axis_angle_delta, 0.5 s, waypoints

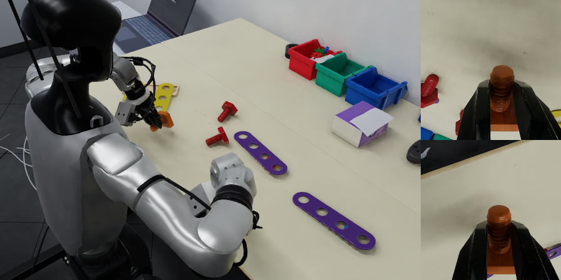R 205 -165 53, 23 22 -95, 25 93 28, 19. L 252 184 48, 31 -23 -92, -18 94 -29, 19. Camera -188 -595 708, 49 61 -63, 78 -63 0

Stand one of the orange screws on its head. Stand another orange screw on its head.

right position: 0.7 0.9 1.0; rotation: 0.79 0.50 -0.35 24.1; gripper: 0.0
left position: 1.2 -0.5 1.1; rotation: -0.80 0.35 0.48 24.3; gripper: 0.0
